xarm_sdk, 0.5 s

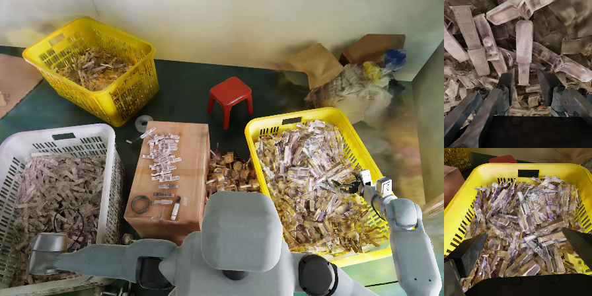R 425 -455 199, 76 30 -58, 38 -93 1, 101. L 140 872 -189, 14 38 -91, -93 36 1, 32. Camera -145 26 1205, 57 3 -82, 5 -100 0
right.set_servo_cartesian([424.7, -455.1, 199.4, 179.3, -54.7, 22.6])
right.set_gripper_position(850)
left.set_servo_cartesian([140.1, 871.8, -188.8, 179.5, 24.0, -111.0])
left.set_gripper_position(265)

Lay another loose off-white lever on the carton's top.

left.set_servo_cartesian([143.5, 877.8, -199.5, 179.7, 24.2, -111.0])
left.set_gripper_position(262)
